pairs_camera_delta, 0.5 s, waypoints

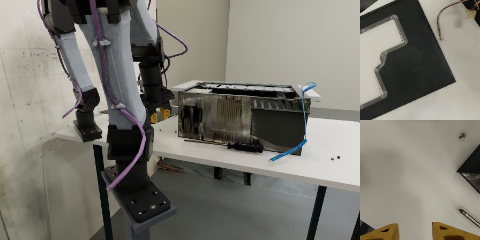R -67 -7 674, 8 76 65, 91 -33 27, 20. L -162 -318 893, 39 76 52, 55 26 -79, 93. Camera 289, 0 -95 -30

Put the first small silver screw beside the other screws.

R: position x=-11 y=-3 z=+115 rotation rx=-4.2 ry=-5.0 rz=-0.3 grip=+1 | L: position x=+0 y=+0 z=+0
